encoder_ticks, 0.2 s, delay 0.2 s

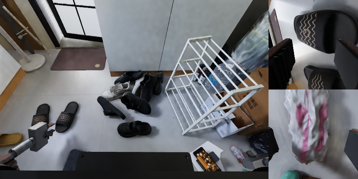R joints -134 73 138 -82 58 56 -63, 282 -712 41, 25 -2 -97, 24 -97 8, 72. L joints -46 -73 89 -94 50 0 21, 454 557 127, 75 -14 -64, -63 12 -76, 41. Torso joints 34. Base. Camera 153 -1 971, 59 1 -81, 0 -100 0
526,2884,3618,1116,2706,2687,1333,72,1520,1218,3062,980,2614,2053,2283,41,34,0,0,2048

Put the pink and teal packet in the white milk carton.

564,2946,3614,1076,2579,2682,1457,72,1520,1218,3062,980,2614,2053,2283,40,34,0,0,2048
